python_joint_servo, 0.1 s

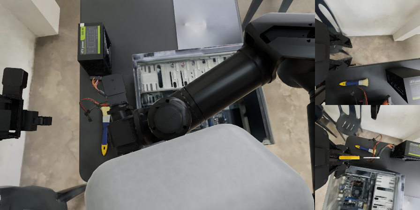R joints -91 -11 106 -127 -162 -17 -75, 233 105 202, 10 11 -99, 21 -97 -9, 15. L joints -85 91 -101 -122 125 52 52, 304 397 145, 18 11 -98, -11 -99 -13, 38. Camera 148 19 887, 24 -2 -97, -7 -100 0
right.servo_j([-1.593, -0.194, 1.850, -2.214, -2.821, -0.297, -1.303])
right.gripper.move(0.015)
left.servo_j([-1.476, 1.590, -1.764, -2.129, 2.175, 0.910, 0.902])
left.gripper.move(0.038)

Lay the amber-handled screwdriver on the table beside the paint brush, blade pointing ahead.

right.servo_j([-1.572, -0.162, 1.865, -2.184, -2.804, -0.317, -1.289])
right.gripper.move(0.000)
